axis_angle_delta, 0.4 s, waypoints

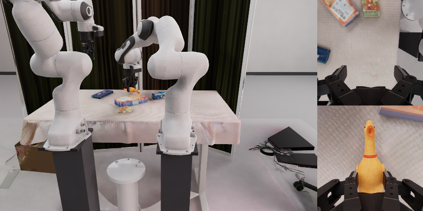R 665 80 44, -2 -3 -100, -77 64 0, 39. L 327 245 307, 1 1 -100, -100 0 -1, 85. Camera -959 -228 510, 94 6 -34, 6 -100 0

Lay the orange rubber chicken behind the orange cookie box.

right position: 0.7 1.2 -1.5; rotation: 0.82 -0.58 0.00 1.7; gripper: 0.0
